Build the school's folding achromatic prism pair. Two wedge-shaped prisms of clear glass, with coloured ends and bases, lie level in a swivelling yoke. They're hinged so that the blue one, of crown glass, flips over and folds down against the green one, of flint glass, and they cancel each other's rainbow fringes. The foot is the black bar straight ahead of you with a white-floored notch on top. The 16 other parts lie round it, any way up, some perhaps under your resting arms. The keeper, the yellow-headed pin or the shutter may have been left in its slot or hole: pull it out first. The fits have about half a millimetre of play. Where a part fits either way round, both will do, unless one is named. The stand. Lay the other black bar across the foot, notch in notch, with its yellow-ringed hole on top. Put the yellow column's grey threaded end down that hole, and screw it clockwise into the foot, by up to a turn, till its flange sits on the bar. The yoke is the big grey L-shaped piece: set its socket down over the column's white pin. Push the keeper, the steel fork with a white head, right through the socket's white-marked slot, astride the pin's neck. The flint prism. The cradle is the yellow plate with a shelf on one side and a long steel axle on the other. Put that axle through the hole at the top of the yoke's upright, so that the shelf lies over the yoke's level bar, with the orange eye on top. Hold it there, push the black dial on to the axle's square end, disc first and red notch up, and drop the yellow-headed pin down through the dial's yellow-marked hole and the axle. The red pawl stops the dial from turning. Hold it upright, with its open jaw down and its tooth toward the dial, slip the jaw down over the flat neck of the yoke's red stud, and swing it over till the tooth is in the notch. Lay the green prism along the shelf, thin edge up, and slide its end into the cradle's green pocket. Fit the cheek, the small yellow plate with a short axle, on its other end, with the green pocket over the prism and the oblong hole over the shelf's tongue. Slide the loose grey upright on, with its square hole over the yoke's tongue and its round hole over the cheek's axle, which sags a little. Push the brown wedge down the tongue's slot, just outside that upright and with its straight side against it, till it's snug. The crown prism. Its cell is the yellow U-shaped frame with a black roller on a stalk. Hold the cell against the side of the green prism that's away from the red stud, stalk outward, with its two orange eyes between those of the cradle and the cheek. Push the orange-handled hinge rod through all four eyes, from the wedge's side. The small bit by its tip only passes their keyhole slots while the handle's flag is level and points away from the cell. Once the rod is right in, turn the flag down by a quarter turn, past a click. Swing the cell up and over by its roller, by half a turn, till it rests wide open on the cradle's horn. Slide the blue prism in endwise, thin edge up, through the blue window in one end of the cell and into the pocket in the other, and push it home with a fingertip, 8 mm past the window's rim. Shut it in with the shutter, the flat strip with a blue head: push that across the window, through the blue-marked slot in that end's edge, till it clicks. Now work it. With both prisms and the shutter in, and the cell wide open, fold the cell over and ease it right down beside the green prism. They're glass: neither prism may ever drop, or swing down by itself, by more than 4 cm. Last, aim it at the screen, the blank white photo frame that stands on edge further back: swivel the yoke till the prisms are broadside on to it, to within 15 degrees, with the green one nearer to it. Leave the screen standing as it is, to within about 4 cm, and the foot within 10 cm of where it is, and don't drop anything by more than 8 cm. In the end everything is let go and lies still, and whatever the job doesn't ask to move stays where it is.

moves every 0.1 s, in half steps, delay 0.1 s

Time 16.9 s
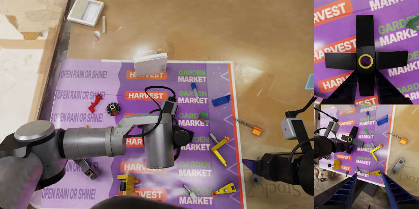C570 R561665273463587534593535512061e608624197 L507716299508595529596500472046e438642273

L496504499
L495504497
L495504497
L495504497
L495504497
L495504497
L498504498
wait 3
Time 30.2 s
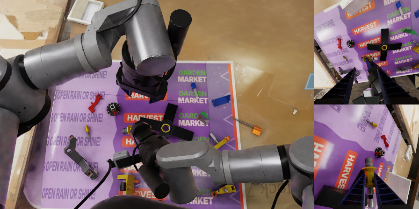C570 R482700301454575547465436568022e571618260 L490664313492600504595509469055e438604292

R521494504516474477490
R521494502516474479490
R521492504518474478490e512488500
R521494502518474478490e513494495
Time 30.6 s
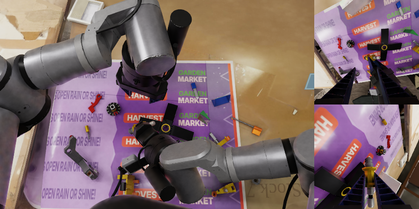C570 R487699302458577548442436551022e572612262 L490664313492600504595509469055e438604292

R518494501516474479490
R523496502516474477490
R522494506516474479490e513492495
R521494504516474479490e519500492
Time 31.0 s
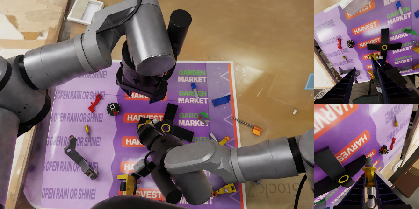C570 R492698302461578550424443529022e573609262 L490664313492600504595509469055e438604292

R521494504517476481490
R521494502516474479490
R521494504516474479490
R519492503518474478490e519500490
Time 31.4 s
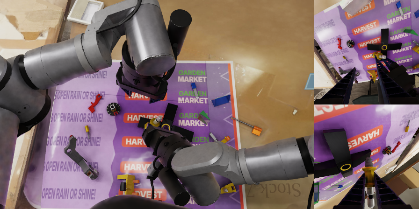C570 R496697303464577552412454507022e576607262 L490664313492600504595509469055e438604292

R521494502518474478490e520502490
R520496500515474481490
R521494502516472479490
R521494504516474477490
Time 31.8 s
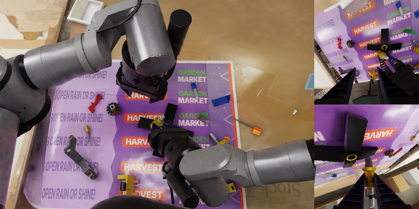C570 R501696304466576555406469484022e579604261 L490664313492600504595509469055e438604292

R521496502516474477490
R521494504518474478490
R521494502516474479490
R521494504516474479490
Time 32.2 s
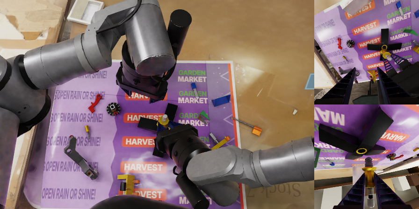C570 R506695305468575558408489463022e579600261 L490664313492600504595509469055e438604292

R513504504510484488490
R506516499503494495490
R502518500
R500518498
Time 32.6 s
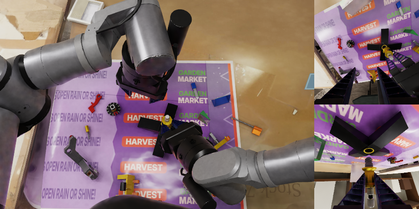C570 R508696306468574560411499454022e580599261 L490664313492600504595509469055e438604292

R500516498502498498490
R500516498
R502516500
R500510500
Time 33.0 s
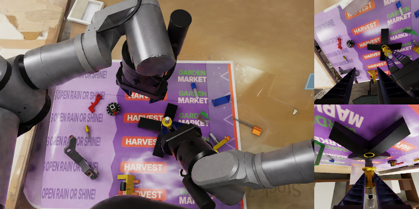C570 R508699305468573560412499453022e580602261 L490664313492600504595509469055e438604292

R498504498
hold
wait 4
R498506498498500502490
R496512499496500503490
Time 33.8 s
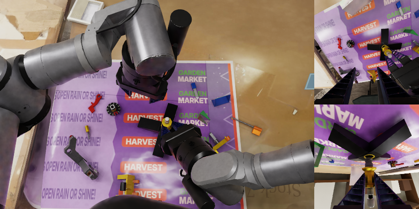C570 R508700305468573560412499453022e579603261 L490664313492600504595509469055e438604292

R498508498
R498508500
R500512500
R500512500
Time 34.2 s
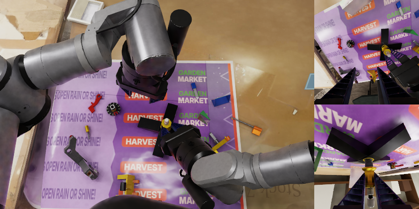C570 R508702305467574559412498453022e579605261 L490664313492600504595509469055e438604292

R500514500
R498514500
R500514498
R500514498
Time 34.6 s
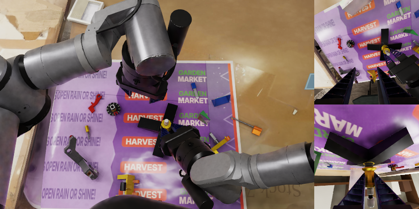C570 R508704305467574559412498453022e579607260 L490664313492600504595509469055e438604292

R500500500
R500500500500500500490
hold
hold
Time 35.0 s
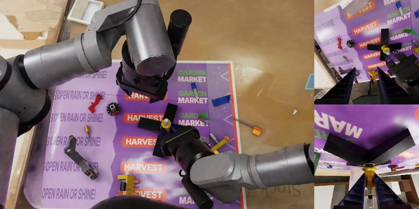C570 R508705305467574559412498453022e579608260 L490664313492600504595509469055e438604292

hold
hold
R500500500500500500520
R500500500500500500520
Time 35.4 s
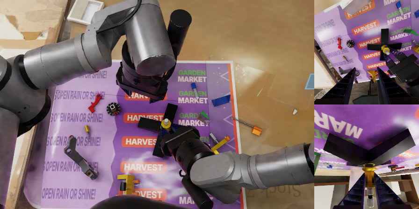C570 R508705305467573559412498453023e579608260 L490664313492600504595509469055e438604292

R500500500500500500516
hold
hold
hold
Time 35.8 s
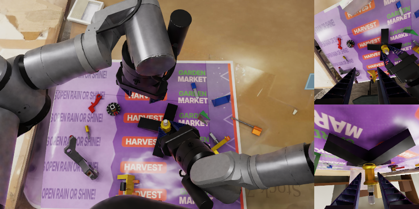C570 R508705305467573559412498453041e579607260 L490664313492600504595509469055e437604292

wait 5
R511478482 L496500491492510489500
R522458463498502500500 L493500483484518481500
R513468473 L492502489489510486500
R502474487492512501509 L493502487489512484500e459480498
R503464495486526503509 L494500479484520479500e448476496
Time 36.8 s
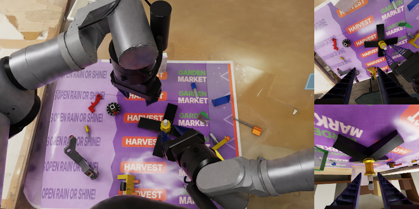C570 R511700301468574559410497456043e582603259 L489664311502600496591496460055e431605291

R492456501485528505505 L485500485484520479500
R491460504483528505500e466448525 L490502480481520477500
R491460506483528507500e466446523 L486502480483516475500
R493460507485528505500 L488500480485516472500e450500485
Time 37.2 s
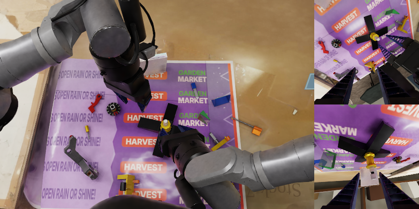C570 R511693300479581554403490478049e578595262 L486663307517597482582475448055e421603290

R493462505485530505500 L486502478488514470500e439500479
R489462506485528507500 L484502479492510467500
R491462508485528507500 L485502472493508465500
R494462509485530505500 L485500474495506464500
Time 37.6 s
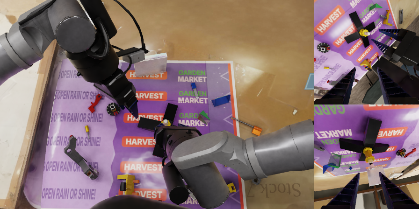C570 R511686301487587547401485502049e573587265 L484663302537588472567453443055e409605285

R494462509485530505500 L485500474495506464500
R494464509485530505500 L485500474495506464500
R494478509485530505500e476470504 L483500475495506464500
R494488509485530507500e474480505 L483502475498504466500
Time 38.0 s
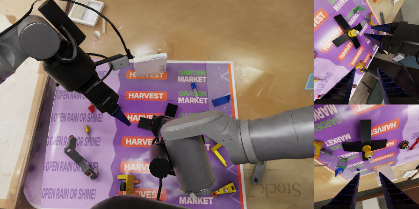C570 R510680301494593537405484526049e569581265 L481662296558574466548435441055e397610276

R496500509485530505500 L481502473504498467500
R494506509485530505500 L478500470508492468500
R496510509485532505500 L478500468513486471500
R497514507483532505500 L478502468517482474500
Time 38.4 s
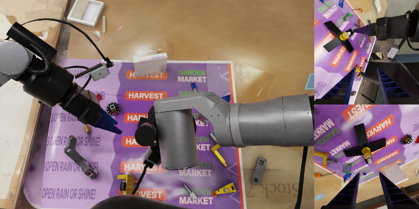C570 R509681302498597526414485549049e565580267 L477662291575559471533428438055e386612263

R495514505483530505500 L477502466520482476500
R495514507483530505500 L477502466518482476500
R495514507483532505500 L475522464519480482500e470512394
R497514507483532505500 L475542466524478487500e480524384
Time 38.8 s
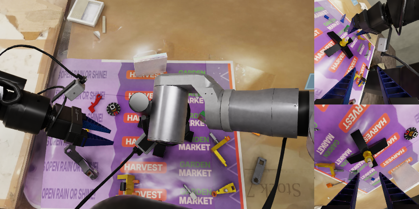C570 R509684303499599513428490569049e561584268 L472663285588547491529433431055e375611243

R497510505485528505500 L480556469522480496500
R497508505489524504500 L481564475517482503500
R496508503491518504500 L486558480515486503500
R498506500493512503500 L491536487509492502500e513530449
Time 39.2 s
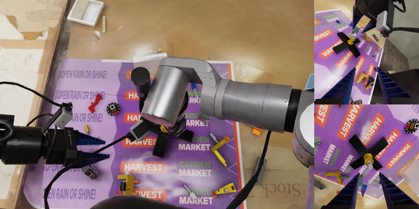C570 R508686304498600503443496582049e559588269 L468674280589545510537444425055e373615225

R498512502494508503500 L494530489507492503500e515532452
R498518500496506501500 L495530493509492502500
R498518498496506501500 L494530489508492500500
R500514498496506501500 L494526491506494501500
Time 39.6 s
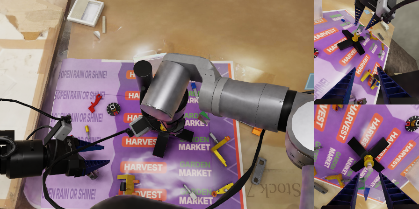C570 R508689304497600500447498585049e558591269 L467681278587546518542450424055e376621215

R500512500 L495524493502494502500
R500510500498504500500 L495518497504496501500e520528466
R500508500 L497516494504496501500e523530463
R500508498498504502500e504518499 L495514497
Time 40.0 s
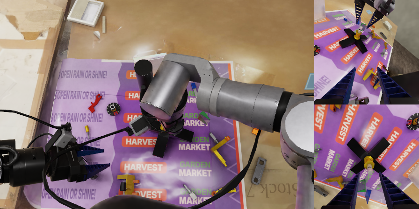C570 R508691304497600498450500587049e557593269 L466686277586546522545453424055e379624209

R498510498e504518499 L495514497502496502500
R498508500496504501500 L495514495502496502500
L499508496e520520476
L500504498e517520483
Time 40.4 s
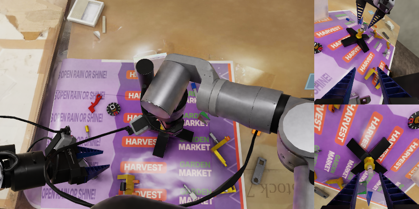C570 R508693304496600497452501588049e557595269 L465688276585546525547455424055e381626206

hold
hold
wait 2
R498514498500502498500
R498524498499504496500
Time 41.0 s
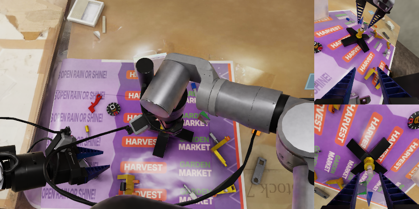C570 R508693304496600497452501588049e556596269 L465688276585546525547455424055e383628204

R500526500501504494500
R501520504501504494500
R500512502
R504512501
